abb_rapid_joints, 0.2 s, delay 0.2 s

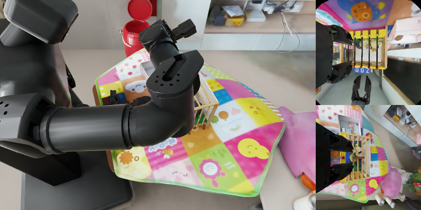R joints -107 -22 104 -110 -158 -4 -77, 479 23 318, 49 -2 -87, -3 -100 0, 39. L joints 9 16 -67 -100 101 -62 -21, 351 8 152, 100 -9 -1, 1 0 100, 63. Camera 189 -481 915, 19 53 -83, 94 -34 0
T_ROB_R: MoveAbsJ [-106.6,-22.4,104.2,-109.8,-157.9,-4.3,-76.9], vmax, fine, tool0;
T_ROB_R: g_MoveTo 38.7;
T_ROB_L: MoveAbsJ [8.9,15.7,-66.7,-100.4,101.5,-61.6,-21.4], vmax, fine, tool0;
T_ROB_L: g_MoveTo 63.4;

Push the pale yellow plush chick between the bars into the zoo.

T_ROB_R: MoveAbsJ [-106.7,-22.4,104.1,-109.7,-157.9,-4.3,-77.0], vmax, fine, tool0;
T_ROB_R: g_MoveTo 39.7;
T_ROB_L: g_MoveTo 64.5;
